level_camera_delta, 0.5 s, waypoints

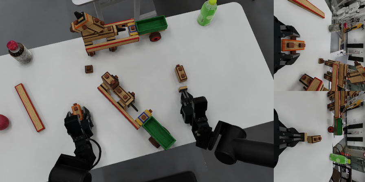R 199 1026 274, -19 50 84, 98 0 22, 6. L -241 1024 204, -29 50 81, 94 0 34, 54. Camera 1045, 0 96 28, 100 0 0

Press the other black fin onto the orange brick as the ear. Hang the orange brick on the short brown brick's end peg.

R485443492493496503494 L501475499500500500459
